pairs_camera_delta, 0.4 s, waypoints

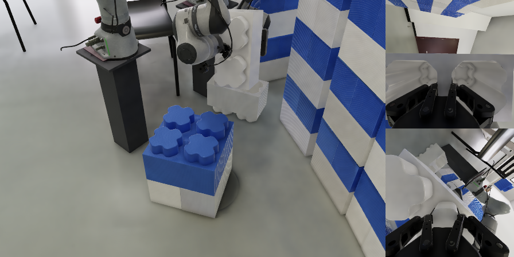R 123 -346 1442, 40 -33 85, -64 -77 1, 55. L 210 -347 1566, -28 35 -90, 0 -93 -37, 27. Camera 1353, -4 -74 -67

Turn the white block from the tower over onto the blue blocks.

R: position x=+0 y=+1 z=+0 rotation rx=-0.1 ry=-0.2 rz=-0.6 grip=-40 | L: position x=+0 y=+1 z=+0 rotation rx=-0.2 ry=-0.2 rz=+0.2 grip=+37
